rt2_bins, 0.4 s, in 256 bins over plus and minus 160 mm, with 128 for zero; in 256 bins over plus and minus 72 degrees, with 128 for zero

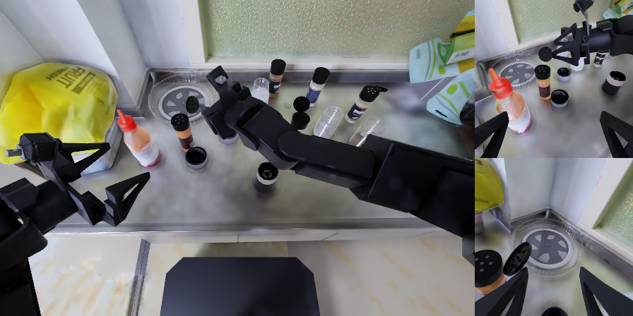R 575 79 132, 72 62 -31, 68 -71 19, 56. L 390 216 170, 77 -53 -35, -57 -82 -1, 99. Base. Camera 216 25 488, 50 -1 -86, 0 -100 1

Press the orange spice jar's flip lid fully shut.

0 125 132 137 128 128 127 113 128 128 128 128 128 128 3 128 128 128
